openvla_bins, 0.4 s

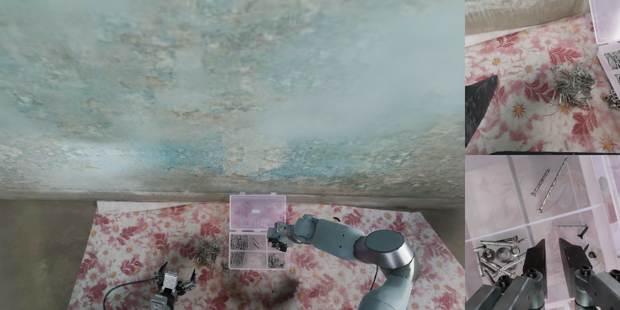R 172 379 1420, -31 41 86, 21 -85 48, 14. L -183 395 1202, 18 -43 89, 98 19 -10, 101. Camera 1469, 1 -49 -87

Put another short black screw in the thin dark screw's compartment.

87 171 91 127 129 121 33 128 128 128 128 128 128 255
